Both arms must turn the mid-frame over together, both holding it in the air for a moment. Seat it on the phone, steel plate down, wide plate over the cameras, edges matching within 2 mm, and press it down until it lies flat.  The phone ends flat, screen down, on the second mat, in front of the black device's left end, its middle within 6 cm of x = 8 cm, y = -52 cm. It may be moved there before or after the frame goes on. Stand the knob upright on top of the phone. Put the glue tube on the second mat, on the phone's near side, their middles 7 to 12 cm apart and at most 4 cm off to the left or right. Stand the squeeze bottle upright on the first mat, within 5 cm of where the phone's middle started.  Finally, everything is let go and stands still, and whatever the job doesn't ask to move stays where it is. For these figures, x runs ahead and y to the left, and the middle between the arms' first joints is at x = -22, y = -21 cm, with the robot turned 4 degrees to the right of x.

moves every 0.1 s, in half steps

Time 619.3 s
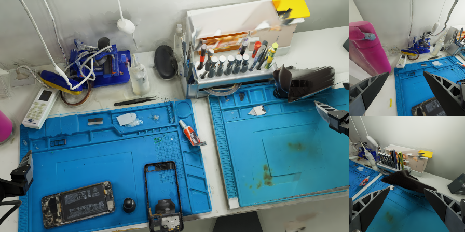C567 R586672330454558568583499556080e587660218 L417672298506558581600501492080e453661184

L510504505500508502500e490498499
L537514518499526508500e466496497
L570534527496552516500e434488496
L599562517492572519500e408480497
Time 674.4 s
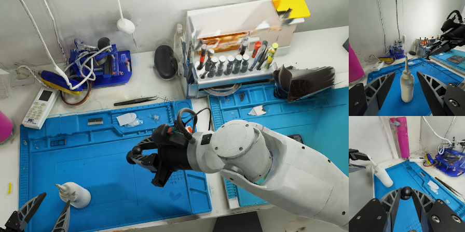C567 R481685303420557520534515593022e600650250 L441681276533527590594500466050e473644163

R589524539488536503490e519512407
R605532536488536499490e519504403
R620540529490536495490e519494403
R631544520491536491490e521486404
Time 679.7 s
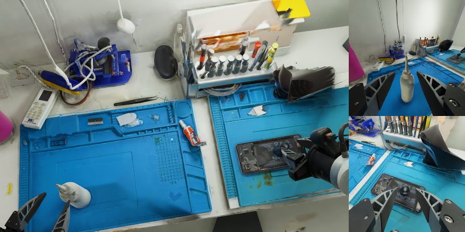C567 R568696308468576556587501549041e611630200 L441681276533527590594500466050e473644163

R468508517501502508500e496520516
R455510526501504510500e493532527
R447514533501506512500e491540535
R434514538501506514500e490544545
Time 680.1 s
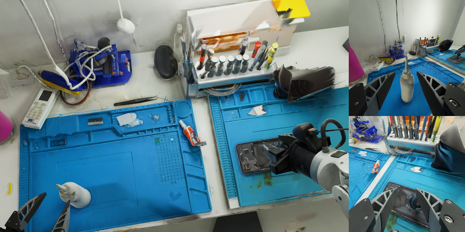C567 R557698313463573557588508547041e610636205 L441681276533527590594500466050e473644163

R424514541499506512500e487548555
R414512542499504510500e486548563
R406508541499500510500e483546571
R406508537499498508500e483542577
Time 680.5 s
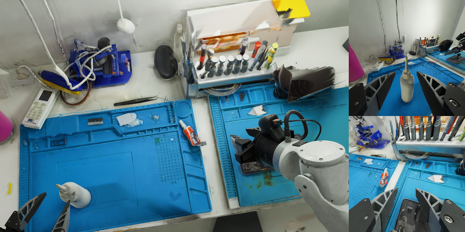C567 R541701318459572556588515545041e607644216 L441681276533527590594500466050e473644163

R408508533498496502500e482536581
R413508528498494498500e482528585
R421506525499494494500e482522587
R434508520499492490500e482514583
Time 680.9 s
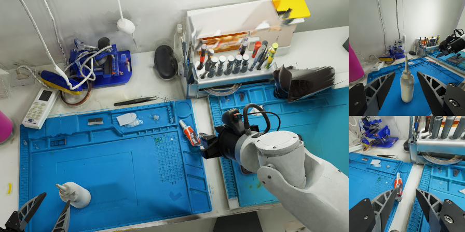C567 R521704320458575551586516548041e603650233 L441681276533527590594500466050e473644163

R446506519501492486500e482508581
R458508518502492484500e485502575
R470508517504492484500e486496567
R482506518504494484500e489494557
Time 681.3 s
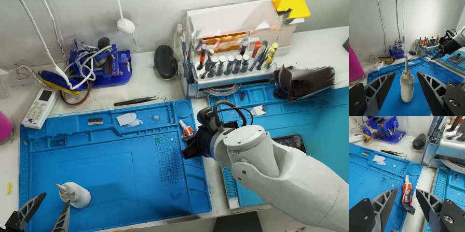C567 R512707321463579548584507553041e600651247 L441681276533527590594500466050e473644163

R491506515503496486500e491492547
R497504514503496488500e493492535
R501504510503498492500e496496520
R505502509e497498508
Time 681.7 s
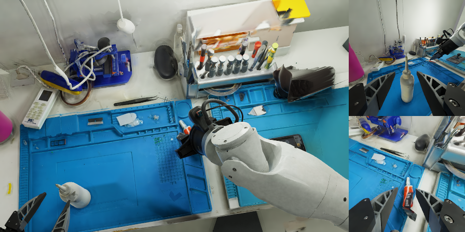C567 R510707323466581549583501556041e599650253 L441681276533527590594500466050e473644163

R506504505
R506506505
R506506505
R506506503
hold
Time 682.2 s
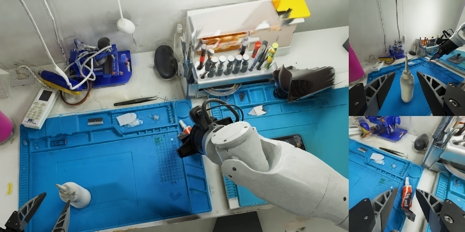C567 R511708323467581549583500556041e599650253 L441681276533527590594500466050e473644163

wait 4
R500512502500506500500
R500522502500510500500
R496522498498508500500
R496520496e497498508
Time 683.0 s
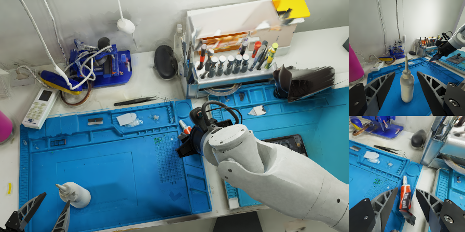C567 R511711323470581550586500551041e597651252 L441681276533527590594500466050e473644163

R496520498e501494512
R502510504
R502506504
R498510502
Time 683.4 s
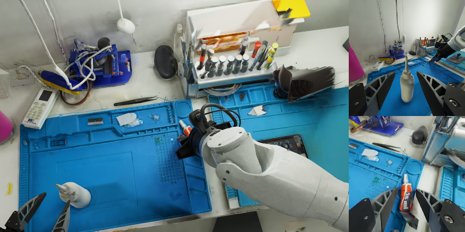C567 R511714324470581550586500551041e597651254 L441681276533527590594500466050e473644163

R500510500
R498510498
R498508496500500500460
R501508494498500500460
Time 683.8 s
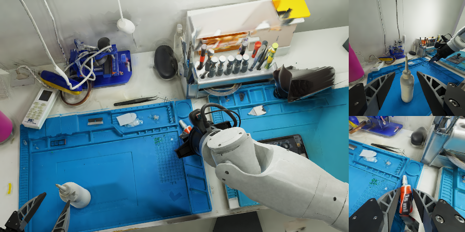C567 R511714325470580552586499551026e597651254 L441681276533527590594500466050e473644163

R499508492498500500472
R499508492498500500476
R499508492496500500476e503496506
R499508492496498500476e503496506
